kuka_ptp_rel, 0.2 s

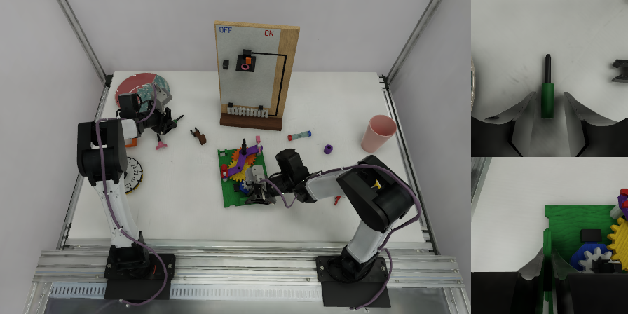R joints 36 101 34 21 -53 -40, 202 -7 36, -14 90 -42, 99 15 0, 8. L joints 7 125 73 10 43 31, 515 278 21, 62 -62 -49, -70 -71 1, 34. Camera -169 18 962, 49 2 -87, 1 -100 -1

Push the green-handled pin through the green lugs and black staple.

R: GRIP(0.0)
L: PTP_REL {A1 -0.11, A2 0.02, A3 0.15, A4 -0.10, A5 -0.16, A6 -0.05}
L: GRIP(30.5)
